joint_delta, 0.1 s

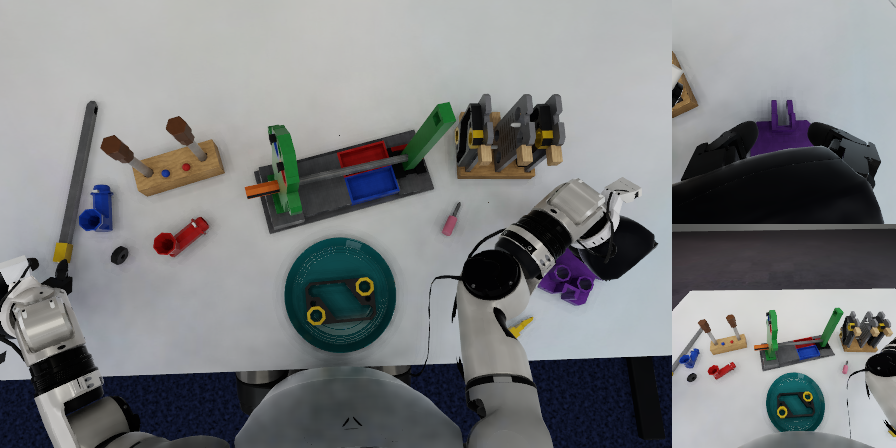R joints -57 -14 -74 37 -66 69 -46, 273 -408 56, 45 -33 -83, -51 -86 7, 49, tips -14 52 126, -16 111 124, -48 41 56. L joints 0 48 16 16 -19 61 29, 232 452 39, 60 -5 -80, 8 100 0, 35, tips 10 55 124, 11 98 131, 47 35 55. Camera 155 15 692, 20 -1 -98, -3 -100 1

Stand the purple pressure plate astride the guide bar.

R497477469558529463449498t500500500i500500500 L500500500500500500500506t500501500i500500500
